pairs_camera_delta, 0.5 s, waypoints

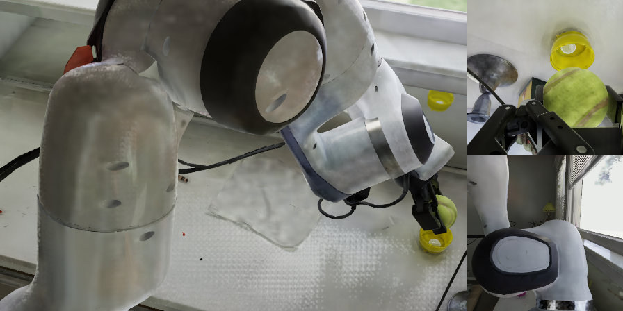R 364 106 950, 54 67 51, 23 -70 67, 64. Camera 873, 0 -67 -74

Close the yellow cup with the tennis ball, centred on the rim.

position x=+17 y=+31 z=+37 rotation rx=+1.0 ry=-0.4 rz=-0.4 grip=-39
